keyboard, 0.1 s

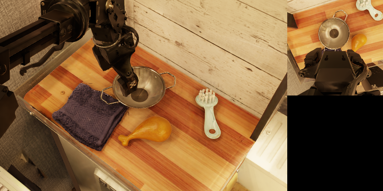R -42 487 364, 11 99 6, 59 -2 -81, 56. Camera 582, 0 83 56, 100 0 0

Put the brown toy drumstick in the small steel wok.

> d4 f2 s4 e4
